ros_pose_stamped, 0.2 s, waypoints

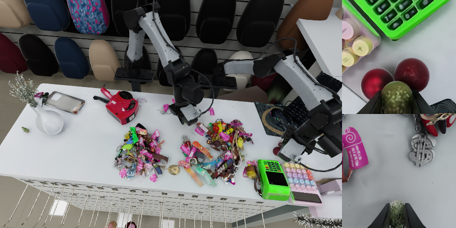R 305 52 40, 28 18 -94, 56 -83 1, 14. L 413 465 65, 0 1 -100, -60 -80 -1, 28. Camera 766 3 748, -57 -1 -82, -8 100 4
right_pose: {position: {x: 0.3046, y: 0.0524, z: 0.0405}, orientation: {x: -0.941, y: -0.292, z: -0.163, w: 0.046}}
right_gripper: {position: 0.0142}
left_pose: {position: {x: 0.4125, y: 0.4647, z: 0.0653}, orientation: {x: -0.950, y: 0.314, z: 0.000, w: 0.005}}
left_gripper: {position: 0.0280}

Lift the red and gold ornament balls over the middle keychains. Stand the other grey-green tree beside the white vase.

right_pose: {position: {x: 0.3100, y: 0.0122, z: 0.0953}, orientation: {x: -0.958, y: -0.228, z: -0.172, w: 0.038}}
right_gripper: {position: 0.0000}
left_pose: {position: {x: 0.4110, y: 0.4487, z: 0.1407}, orientation: {x: -0.960, y: 0.274, z: -0.040, w: 0.041}}
left_gripper: {position: 0.0175}
